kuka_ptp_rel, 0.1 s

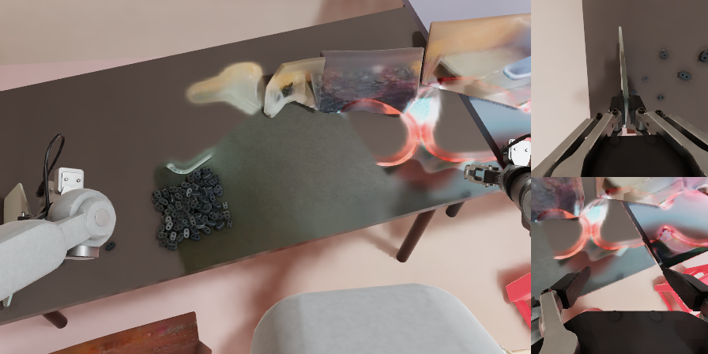R joints 12 7 -64 106 110 -20 36, 546 -444 131, 63 -13 -77, -20 -98 1, 100. L joints -49 -26 107 -109 -127 30 -73, 471 497 137, 29 60 -74, 12 -79 -60, 5. Camera -8 69 1098, 51 -4 -86, -7 -100 0

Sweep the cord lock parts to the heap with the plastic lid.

L: GRIP(0.0)
